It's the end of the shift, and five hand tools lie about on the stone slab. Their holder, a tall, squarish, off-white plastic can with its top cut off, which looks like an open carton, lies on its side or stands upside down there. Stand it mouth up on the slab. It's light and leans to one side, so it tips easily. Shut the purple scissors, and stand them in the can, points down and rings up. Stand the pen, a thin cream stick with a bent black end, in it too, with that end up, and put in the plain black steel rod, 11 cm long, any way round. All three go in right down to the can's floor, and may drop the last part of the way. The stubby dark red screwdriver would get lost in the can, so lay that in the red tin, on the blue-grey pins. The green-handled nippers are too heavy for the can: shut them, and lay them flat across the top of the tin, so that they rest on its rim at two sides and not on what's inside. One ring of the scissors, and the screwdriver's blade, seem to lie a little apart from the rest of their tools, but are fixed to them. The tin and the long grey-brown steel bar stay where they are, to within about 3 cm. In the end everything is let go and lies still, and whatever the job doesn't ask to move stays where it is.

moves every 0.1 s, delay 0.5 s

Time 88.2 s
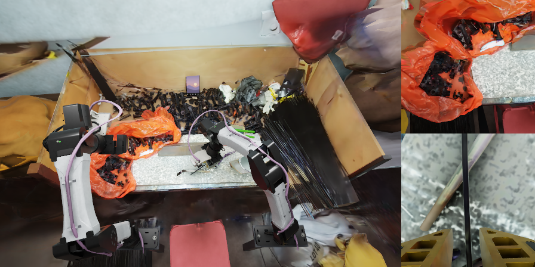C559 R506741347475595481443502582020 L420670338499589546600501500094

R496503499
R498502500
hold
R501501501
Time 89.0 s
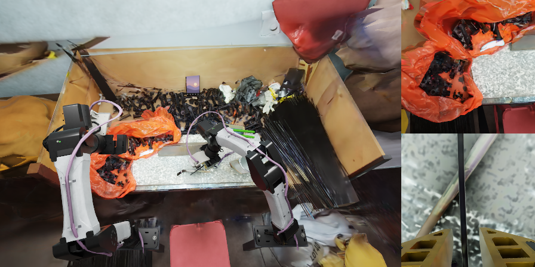C559 R504742347474595481443501582020 L420670338499589546600501500094

R501499500500500500493
hold
hold
hold
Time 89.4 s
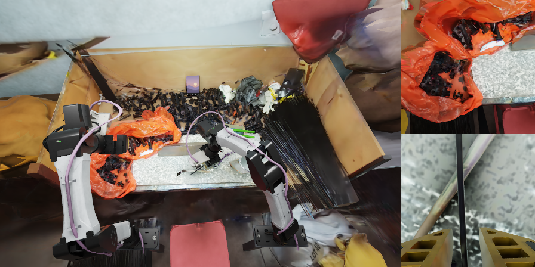C559 R504742347474595482444501583008 L420670338499589546600501500094

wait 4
R499496498
R496493497
R496470497
R496448497501501499498
R495436499507504497498
R495433500513507495498
R497437497517510492498
R497442500520512490498
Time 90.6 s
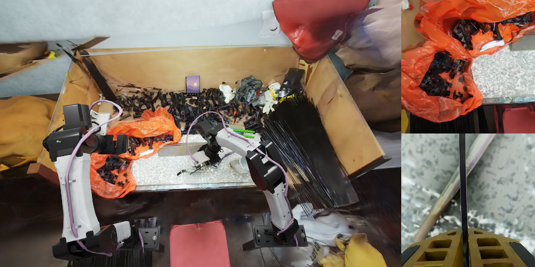C559 R504742346475595481444502583003 L420670338499589546600501500094

R498447503521514489498
R500449506522516488498
R502448507523516488498
R503446507524516489498
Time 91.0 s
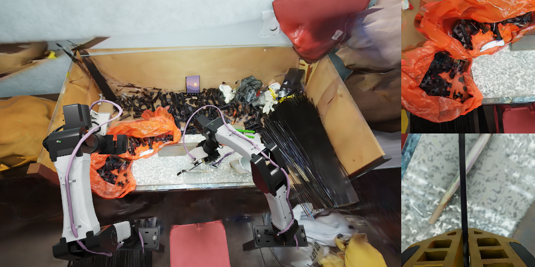C559 R503727347480597490447498585003 L420670338499589546600501500094

R508446505524516489498
R512449504523516490498
R520453501522515490498
R526455500521514490498
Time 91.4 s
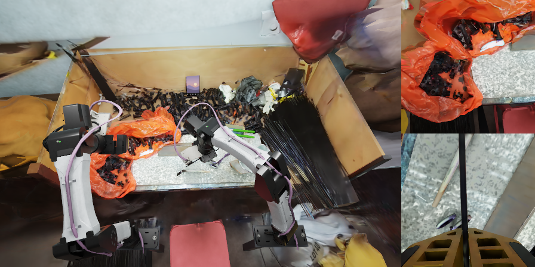C559 R501715347493599511455487588003 L420670338499589546600501500094

R534456498520513492498
R539453496520512494498
R545455494519510496498
R547460492517508496498
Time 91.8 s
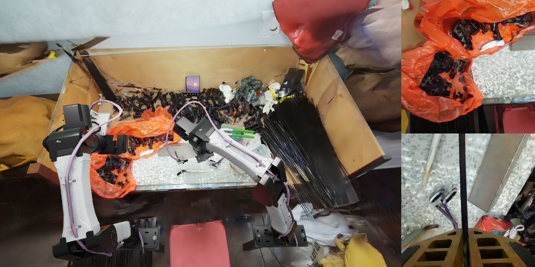C559 R502704347507595530463474589003 L420670338499589546600501500094

R538469494513506498498
R536474495512505499498
R538478495511505499498
R542479494510505499498
